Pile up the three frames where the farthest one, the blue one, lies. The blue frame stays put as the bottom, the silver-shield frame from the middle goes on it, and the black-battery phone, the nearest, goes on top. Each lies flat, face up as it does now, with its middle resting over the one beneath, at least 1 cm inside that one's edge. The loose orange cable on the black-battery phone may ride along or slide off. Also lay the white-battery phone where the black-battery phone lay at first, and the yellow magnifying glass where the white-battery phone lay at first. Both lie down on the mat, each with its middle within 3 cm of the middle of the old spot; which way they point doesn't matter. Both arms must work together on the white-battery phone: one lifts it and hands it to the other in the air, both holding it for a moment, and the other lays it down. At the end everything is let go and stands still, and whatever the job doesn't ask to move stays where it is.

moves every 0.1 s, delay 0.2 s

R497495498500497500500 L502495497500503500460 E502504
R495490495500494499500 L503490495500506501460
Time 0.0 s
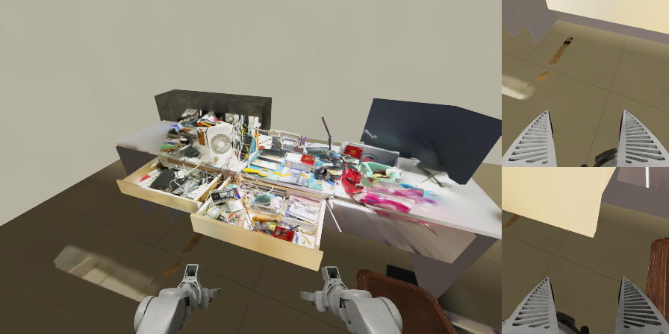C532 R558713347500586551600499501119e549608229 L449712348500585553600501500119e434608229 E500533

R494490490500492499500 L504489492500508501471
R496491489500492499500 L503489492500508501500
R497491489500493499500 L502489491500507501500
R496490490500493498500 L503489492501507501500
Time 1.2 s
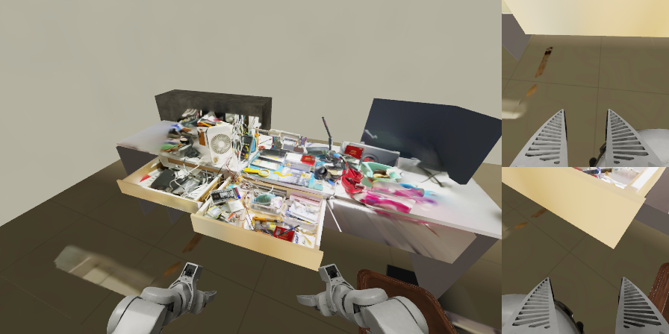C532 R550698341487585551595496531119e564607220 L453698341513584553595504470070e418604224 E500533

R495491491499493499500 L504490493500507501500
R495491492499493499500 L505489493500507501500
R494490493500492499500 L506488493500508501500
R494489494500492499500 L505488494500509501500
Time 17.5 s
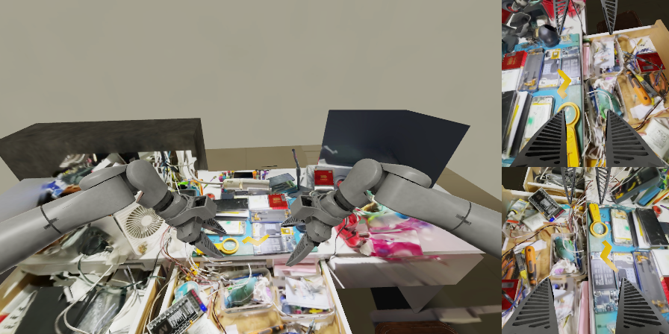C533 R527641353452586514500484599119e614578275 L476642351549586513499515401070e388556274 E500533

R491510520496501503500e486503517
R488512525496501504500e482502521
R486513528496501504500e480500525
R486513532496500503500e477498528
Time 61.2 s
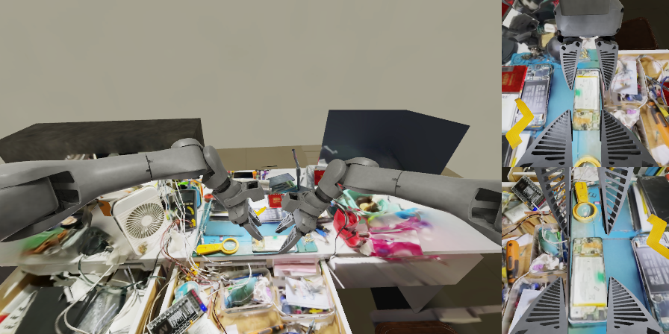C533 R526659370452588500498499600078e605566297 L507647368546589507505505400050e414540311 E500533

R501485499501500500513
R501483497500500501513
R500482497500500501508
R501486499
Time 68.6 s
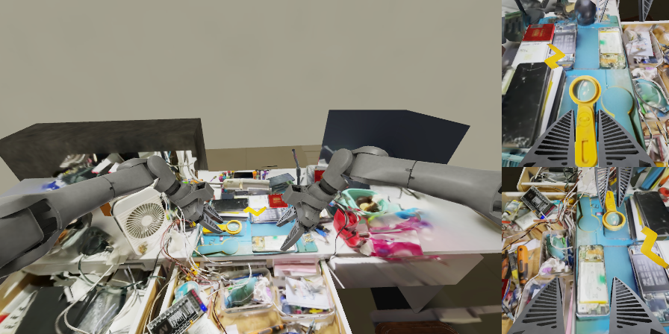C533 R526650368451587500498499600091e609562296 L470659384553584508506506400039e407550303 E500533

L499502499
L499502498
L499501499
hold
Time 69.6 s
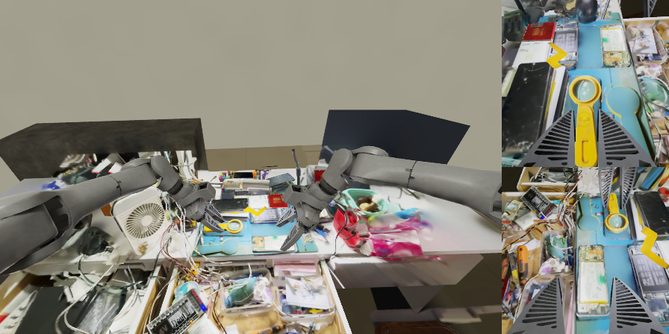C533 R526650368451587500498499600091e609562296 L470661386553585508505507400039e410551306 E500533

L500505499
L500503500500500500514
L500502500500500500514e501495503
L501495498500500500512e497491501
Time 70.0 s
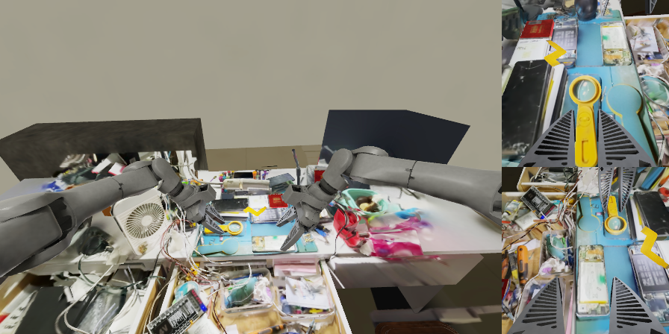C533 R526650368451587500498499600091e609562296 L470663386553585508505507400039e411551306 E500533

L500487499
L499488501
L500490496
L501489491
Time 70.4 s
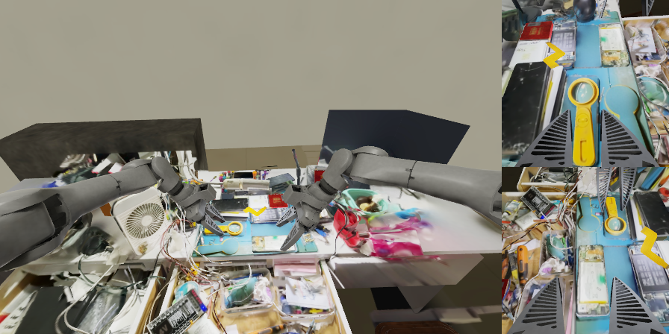C533 R526650368451587500498499600091e609562296 L470661385553585508504507400051e410549306 E500533

L500489490
L499489491
L499492492
L499492492500499500531
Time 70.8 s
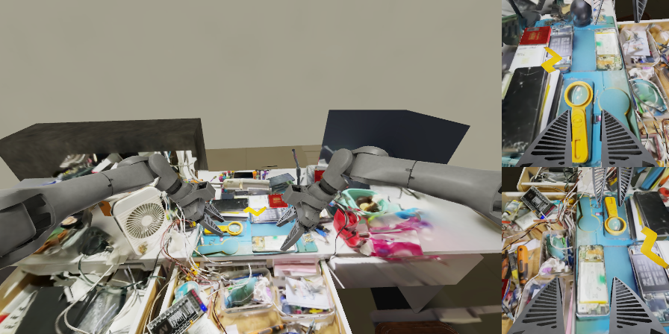C533 R526650368451587500498499600091e609562296 L470657381552585508504507400051e405547303 E500533

L500491491500499499531e490490493
L500489490500499499516e489489493
L498487493
L499487492
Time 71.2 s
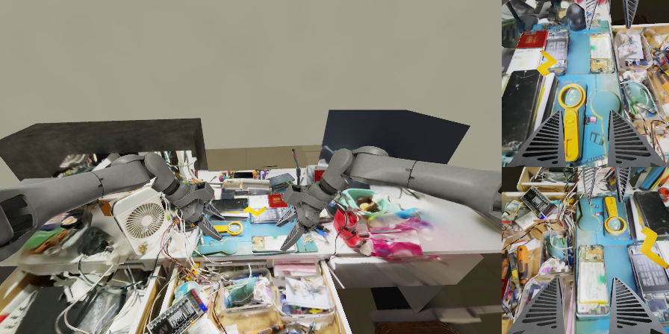C533 R526650368451587500498499600091e609562296 L470654377553584508504506400080e401545300 E500533

L499488491
L499488492
L500489493
L500493497
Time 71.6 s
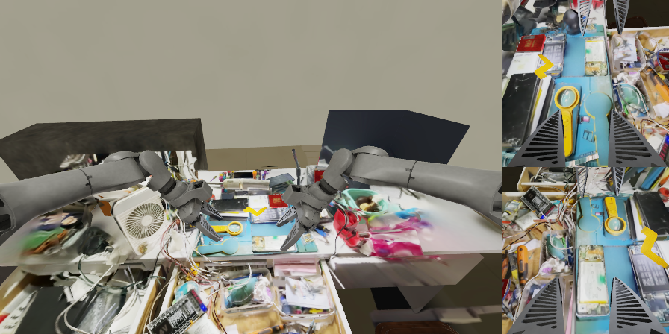C533 R526650368451587500498499600091e609562296 L470650373553585508504506400080e397542297 E500533

L500496500
L500497502
L501498502
L501498502
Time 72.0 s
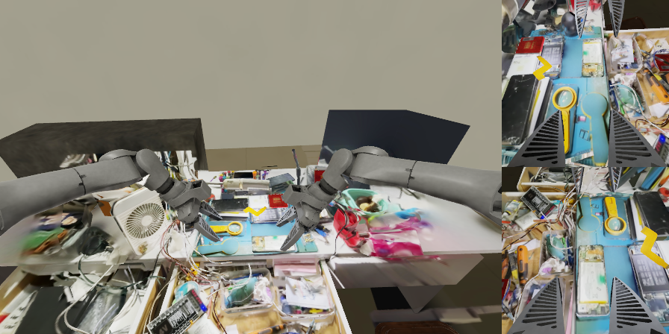C533 R526650368451587500498499600091e609562296 L470648371553585508504506400080e395540295 E500533

L501498502
hold
hold
hold
hold
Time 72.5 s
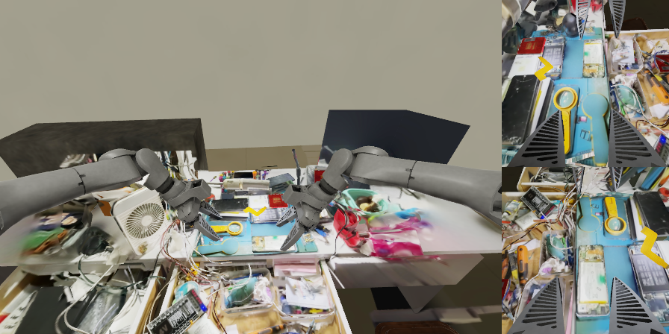C533 R526650368451587500498499600091e609562296 L470647372553584508505507400081e395540295 E500533

hold
hold
hold
hold
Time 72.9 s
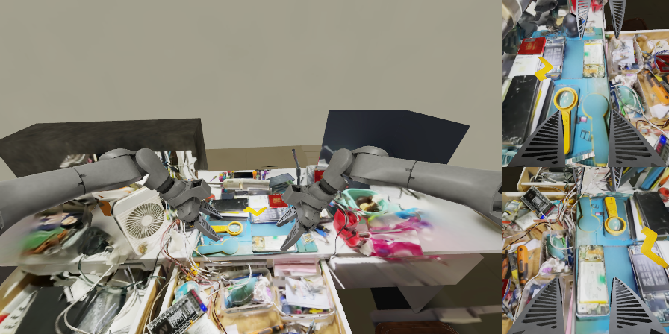C533 R526650368451587500498499600091e609562296 L470647372553584508505507400081e395540295 E500533

hold
hold
hold
hold
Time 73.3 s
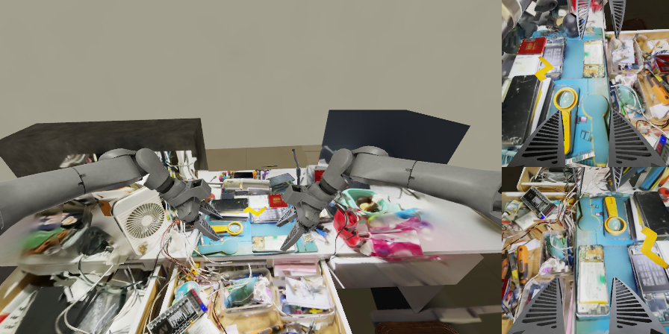C533 R526650368451587500498499600091e609562296 L470647372553584508505507400081e395540295 E500533

hold
hold
hold
hold
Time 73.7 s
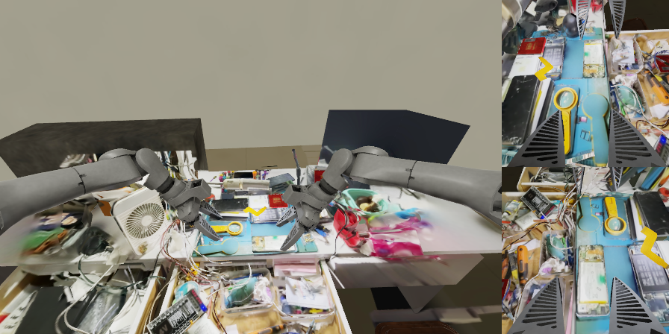C533 R526650368451587500498499600091e609562296 L470647372553584508505507400081e395540295 E500533

done
